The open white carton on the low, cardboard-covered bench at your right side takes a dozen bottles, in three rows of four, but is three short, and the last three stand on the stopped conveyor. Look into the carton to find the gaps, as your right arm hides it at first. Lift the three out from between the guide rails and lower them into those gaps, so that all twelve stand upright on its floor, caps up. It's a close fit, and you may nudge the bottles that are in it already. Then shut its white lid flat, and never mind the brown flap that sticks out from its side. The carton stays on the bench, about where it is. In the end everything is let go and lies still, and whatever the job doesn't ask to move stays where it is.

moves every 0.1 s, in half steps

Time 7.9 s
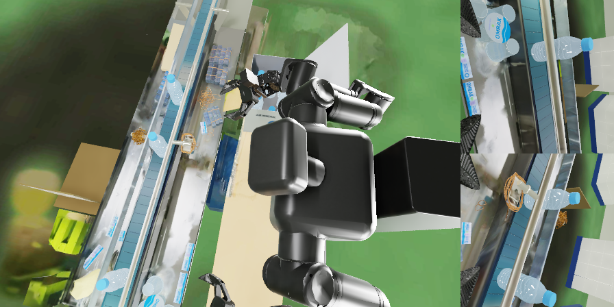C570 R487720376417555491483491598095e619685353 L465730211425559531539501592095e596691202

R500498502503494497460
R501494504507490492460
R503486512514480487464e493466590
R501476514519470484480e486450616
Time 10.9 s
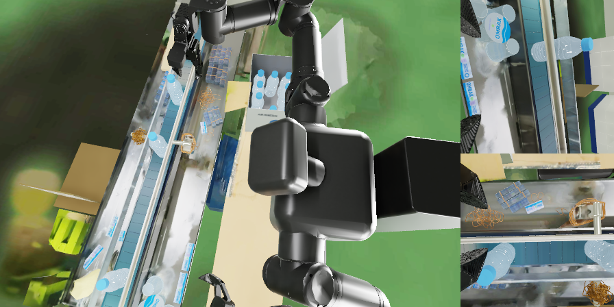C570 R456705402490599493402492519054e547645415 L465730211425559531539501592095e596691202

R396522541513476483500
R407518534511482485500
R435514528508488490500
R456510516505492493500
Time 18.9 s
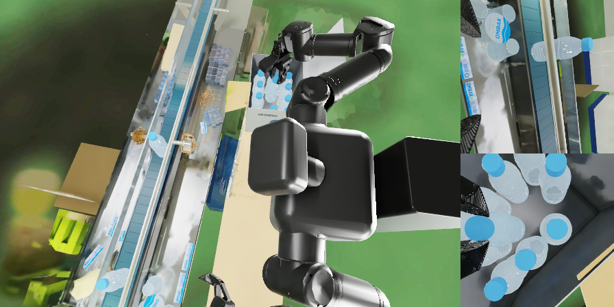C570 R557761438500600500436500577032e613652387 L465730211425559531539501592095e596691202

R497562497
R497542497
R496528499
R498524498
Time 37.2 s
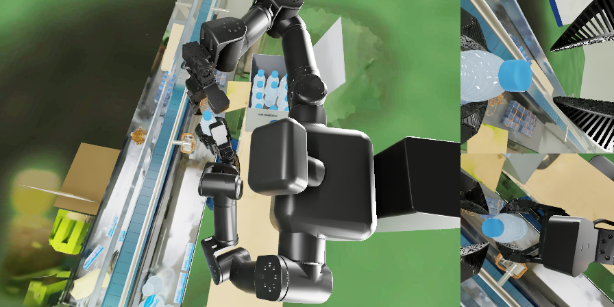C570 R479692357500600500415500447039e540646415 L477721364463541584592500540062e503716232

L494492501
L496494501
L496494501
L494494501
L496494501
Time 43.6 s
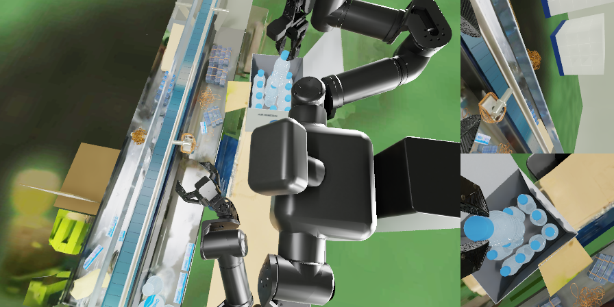C570 R555696419500600500432500573032e622627366 L459720313439539569575500566095e517711190

R509500504e499488494
Re499490496
R504498501
hold
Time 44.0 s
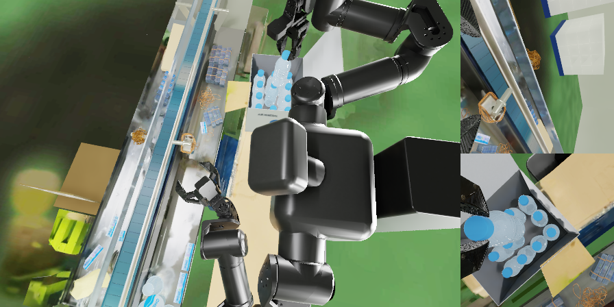C570 R555696420500600499433501574032e622626366 L459720313439539569575500566095e517711190

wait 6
R498520500
R498538498
R496568493
R496590493
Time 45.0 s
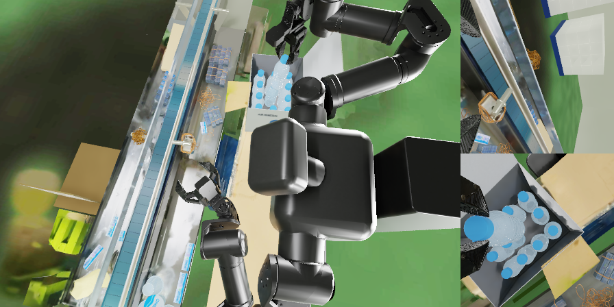C570 R555706420500600501433500574032e622627367 L459720313439539569575500566095e517711190

R498600490
R498602490
R500596490
R500592490
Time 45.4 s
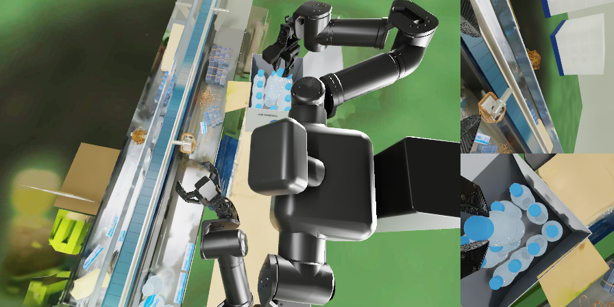C570 R555725420500600501433500574032e620631373 L459720313439539569575500566095e517711190

R501588494
R499588494
R497588495
R496586493
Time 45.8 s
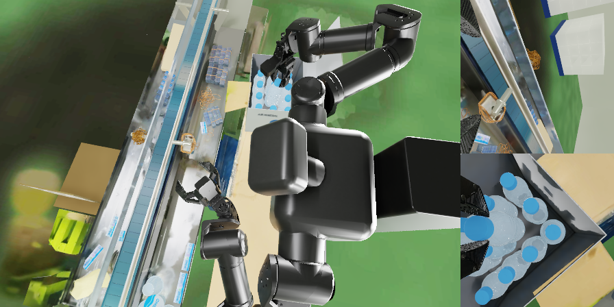C570 R555743420501600500433500574032e617635379 L459720313439539569575500566095e517711190

R499586494
R497586495
R497584495
R495582495
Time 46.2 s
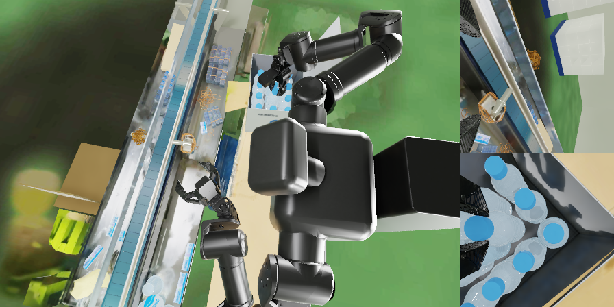C570 R555760420501600500433500574032e614641386 L459720313439539569575500566095e517711190

R497562495
R497544495
R495530497
R496524499
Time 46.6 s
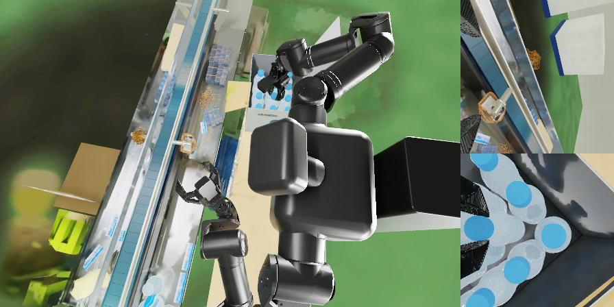C570 R556768419501600499433501574032e611645390 L459720313439539569575500566095e517711190

R496512499
R496504499
R496502499
R496502499
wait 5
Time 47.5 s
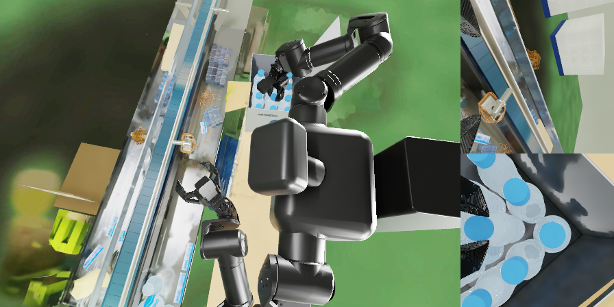C570 R555769419501600499433501574032e611646390 L459720313439539569575500566095e517711190

hold
R500500500500500502514
R500500500500500502508
R502500500500500500506
hold
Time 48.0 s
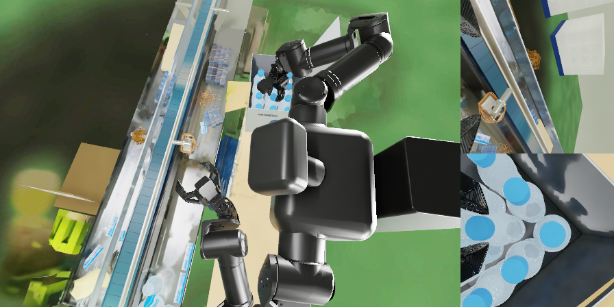C570 R555769420500600500433500574039e611646390 L459720313439539569575500566095e517711190

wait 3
R500482498
R500462498
R502424502
R505396503
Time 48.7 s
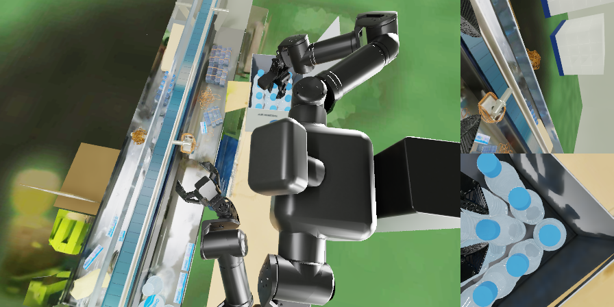C570 R555758419500600499433501574039e614641386 L459720313439539569575500566095e517711190

R506370511
R511356514
R531360540510500500500
R550370561514500499500
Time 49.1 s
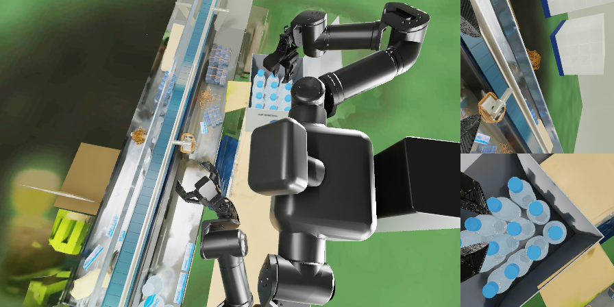C570 R558731423500600501431499573039e620631374 L459720313439539569575500566095e517711190

R565378574514502499500
R566380580514500499500
R568382579514502499500
R568382579514502499500
